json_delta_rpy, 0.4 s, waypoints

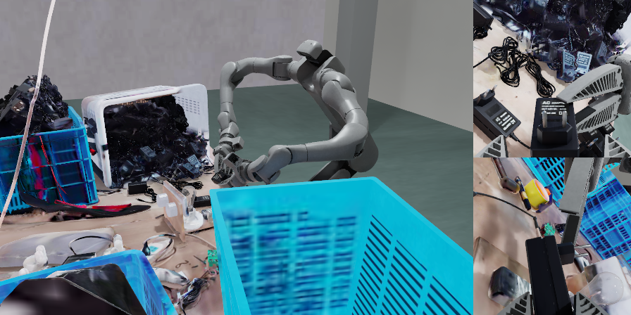R 455 51 140, 42 86 -29, 60 -3 80, 35. L 457 151 166, 9 -90 -43, -76 -34 55, 79. Camera 976 1688 843, -32 -88 -34, -94 34 0

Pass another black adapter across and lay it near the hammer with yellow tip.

{"right": {"position": {"x": 0.5, "y": 2.8, "z": 4.2}, "rotation": {"roll": 0.1, "pitch": -0.6, "yaw": 0.5}, "grip": 0.00}, "left": {"position": {"x": -0.9, "y": -0.6, "z": -1.4}, "rotation": {"roll": 0.1, "pitch": 0.4, "yaw": -0.1}, "grip": 0.69}}
